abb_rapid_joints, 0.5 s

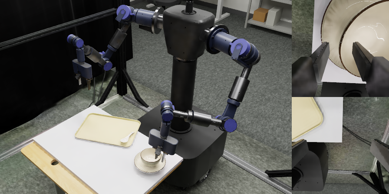R joints 119 -69 -67 -104 14 138 -5, 423 -474 199, 2 1 -100, 0 -100 -1, 90. L joints 53 78 -57 -81 -34 100 -60, 513 264 76, 3 -11 -99, 20 -97 11, 33. Camera 1499 1040 1343, -62 -55 -56, -67 75 0
T_ROB_R: MoveAbsJ [119.0,-68.7,-67.5,-104.4,13.7,138.1,-4.5], vmax, fine, tool0;
T_ROB_R: g_MoveTo 89.6;
T_ROB_L: MoveAbsJ [52.6,77.5,-57.2,-81.3,-34.2,100.4,-59.6], vmax, fine, tool0;
T_ROB_L: g_MoveTo 33.0;

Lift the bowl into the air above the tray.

T_ROB_R: MoveAbsJ [119.3,-68.5,-67.5,-104.2,13.8,138.3,-4.6], vmax, fine, tool0;
T_ROB_L: MoveAbsJ [52.7,77.6,-56.8,-80.8,-33.8,99.8,-59.4], vmax, fine, tool0;
T_ROB_L: g_MoveTo 31.5;
